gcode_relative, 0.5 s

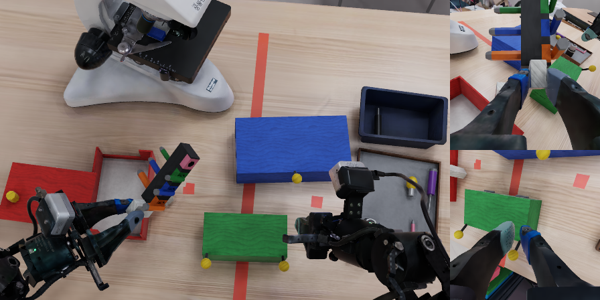R 221 -85 121, 33 46 -82, 19 -89 -42, 8. L 214 157 144, 58 -81 -9, -77 -59 24, 14. Camera 37 13 890, 35 3 -94, 9 -100 0

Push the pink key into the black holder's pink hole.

T1 G91 G1 X0.4 Y-64.1 Z-23.9 A-7.2 B-7.3 C-6.1 S11.2
T2 G91 G1 X0.0 Y0.0 Z0.0 A0.0 B0.0 C0.0 S0.0
